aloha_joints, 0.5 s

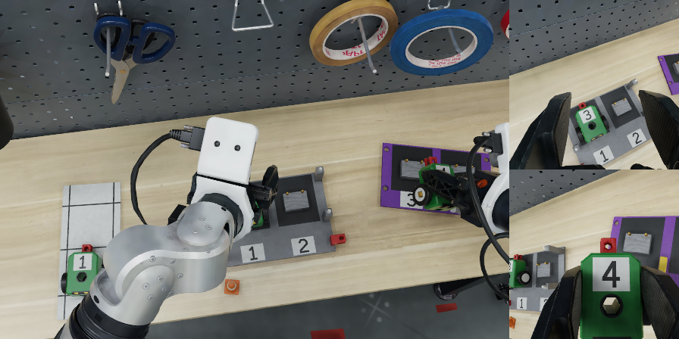R joints -27 -48 7 13 76 45 1, 322 -203 111, 62 37 -69, 0 -88 -47, 40. L joints -47 29 -20 -18 -77 63 50, 332 43 189, 69 -31 -66, -35 -94 8, 52. Camera 107 55 787, 35 -3 -94, -10 -100 0
[-0.818, 0.500, -0.346, -0.320, -1.350, 1.092, 0.866, 0.64, -0.478, -0.845, 0.114, 0.218, 1.331, 0.785, 0.016, 0.49]

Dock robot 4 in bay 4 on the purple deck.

[-0.809, 0.273, -0.428, -0.008, -1.225, 0.933, 1.074, 0.64, -0.658, -0.828, 0.202, 0.414, 1.186, 0.800, -0.188, 0.35]
